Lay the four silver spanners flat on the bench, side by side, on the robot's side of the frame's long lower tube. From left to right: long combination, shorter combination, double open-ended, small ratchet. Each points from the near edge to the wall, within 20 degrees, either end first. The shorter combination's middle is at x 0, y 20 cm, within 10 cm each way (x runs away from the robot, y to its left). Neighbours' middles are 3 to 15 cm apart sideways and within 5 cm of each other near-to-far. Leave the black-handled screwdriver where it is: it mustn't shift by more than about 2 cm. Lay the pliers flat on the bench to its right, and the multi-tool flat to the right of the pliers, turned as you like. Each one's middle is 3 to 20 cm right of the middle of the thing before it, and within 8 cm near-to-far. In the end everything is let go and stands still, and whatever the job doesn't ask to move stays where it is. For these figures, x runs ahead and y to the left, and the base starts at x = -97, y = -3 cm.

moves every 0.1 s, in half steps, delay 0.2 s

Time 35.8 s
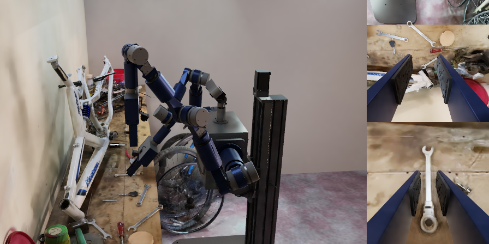C521 R440721655437577492489501599021e511620715 L460644561500600500510500401033e504620570 E500542

hold
R508490501
R516480502
R518476502
R518476502
R518478502
R510486501
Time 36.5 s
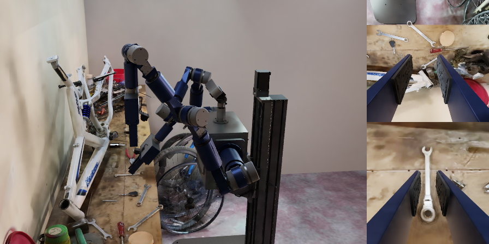C521 R442717656436577492489501599020e513618716 L460644561500600500510500401033e504620570 E500542

R510486501500498500540
R516480502502500500540
R516478502500500500520
R508488499
R502496498
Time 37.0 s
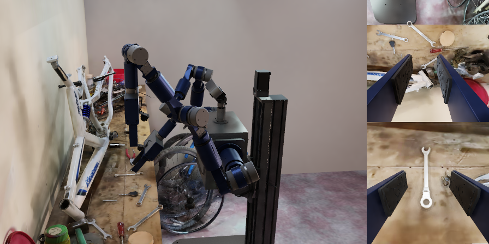C521 R446713656436577493489500599061e515616719 L460644561500600500510500401033e504620570 E500542

hold
hold
R500498504498504498500e496500502
R497496510492514495500e487498507
R494492517487526493500e476498514
R489490527479540488500e463498522
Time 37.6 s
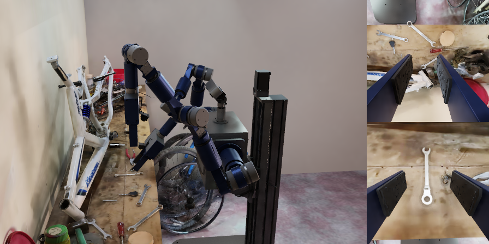C521 R447712657437577493491502600062e515615720 L460644561500600500510500401033e504620570 E500542

R486490537476550483500e455500529
R487492547474558481500e448502533
R488494553474564479500e444506538
R488498559474568477500e439510540
R489504563478570478500e439514540
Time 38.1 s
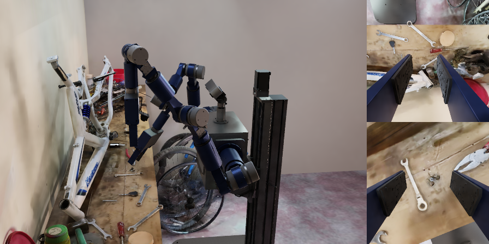C521 R444710667447585502537520591062e504616727 L460644561500600500510500401033e504620570 E500542

R493508566482568478500e442518538
R497508562486564480500e446518538
R498508556490558483500e452520533
R499510548492548485500e461518528
R502508536495536487500e472514521
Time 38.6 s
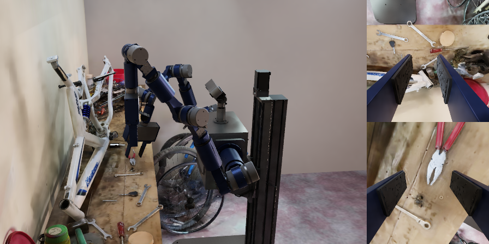C521 R442711683470594513586521547062e490620736 L460644561500600500510500401033e504620570 E500542

R502504522499520492500e483508510
R501500508500508498500e493502505
hold
hold
hold
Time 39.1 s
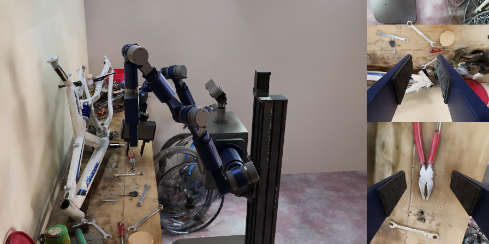C521 R442713690480597517596515525062e484623740 L460644561500600500510500401033e504620570 E500542

hold
R496512500498500500483
R492522501498500500483
R492526503500500500493
R492526503e477518506
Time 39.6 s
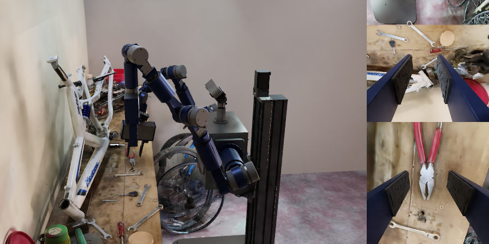C521 R441714690480597516596516525050e483623741 L460644561500600500510500401033e504620570 E500542

R492526501e477518506
R496516500
R498510502
R498512502
R498510502
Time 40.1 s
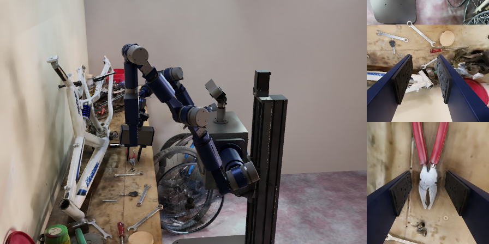C521 R440720690480597516596515525047e479627741 L460644561500600500510500401033e504620570 E500542

R498506502
R498502500500498500460
R498500500500500500460
R500502504500500500472
R500500502500500500473
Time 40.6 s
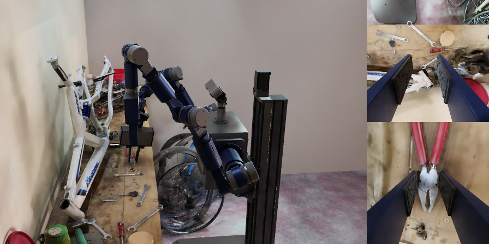C521 R439721690481597515596515525029e479627742 L460644561500600500510500401033e504620570 E500542

R500500500500498500473
R506488503
R512478505
R513476507
R512474505
